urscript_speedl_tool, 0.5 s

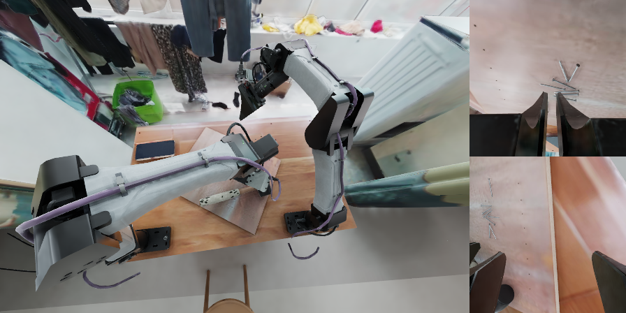R 66 439 377, -69 70 -14, 41 55 73, 87. L 7 491 155, 5 99 16, -41 16 -90, 8. Camera 565, 5 92 39, 100 -5 0

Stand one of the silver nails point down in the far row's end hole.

speedl(in_tool([0.000, 0.000, 0.000, 0.00, 0.00, 0.00]), a=5) # right
rq_move(0) # right
speedl(in_tool([0.005, 0.006, 0.029, -0.04, -0.04, 0.15]), a=5) # left
rq_move(231) # left
